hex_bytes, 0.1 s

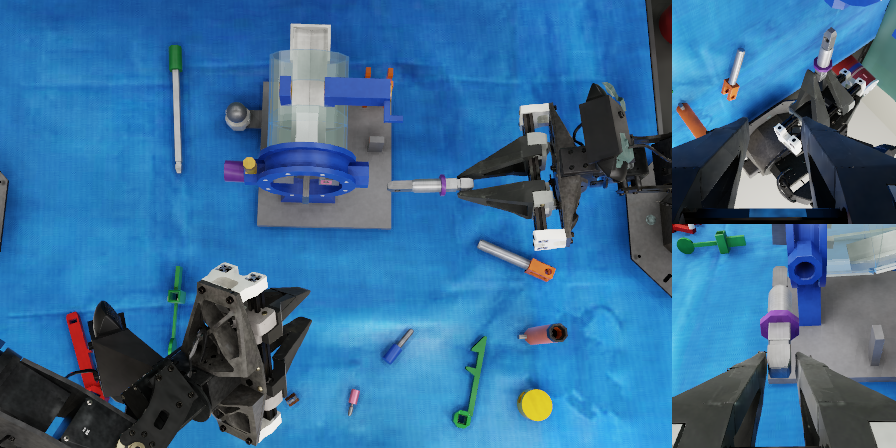R 162 690 191, -96 27 -5, -3 8 100, 11. L -21 607 50, 54 64 55, -6 -62 78, 23. Camera 809, 2 98 21, 100 -2 0

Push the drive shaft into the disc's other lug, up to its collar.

7F381A8127DB8187C3FFF8008008008008008009EB
